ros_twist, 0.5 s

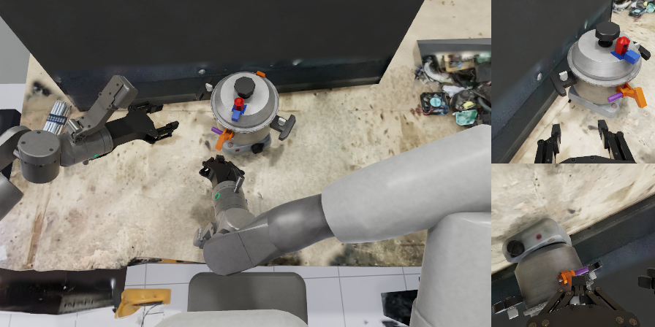R 414 59 140, 75 17 -64, 10 93 36, 0. L 496 172 183, 56 -66 -50, -76 -65 0, 50. Camera 146 0 849, 34 0 -94, 0 -100 0

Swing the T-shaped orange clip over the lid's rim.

right_twist: {linear: {x: 0.026, y: 0.009, z: -0.016}, angular: {x: 0.01, y: 0.02, z: -0.02}}
right_gripper: {position: 0.000}
left_twist: {linear: {x: 0.000, y: 0.000, z: 0.000}, angular: {x: 0.00, y: 0.00, z: 0.00}}
left_gripper: {position: 0.049}
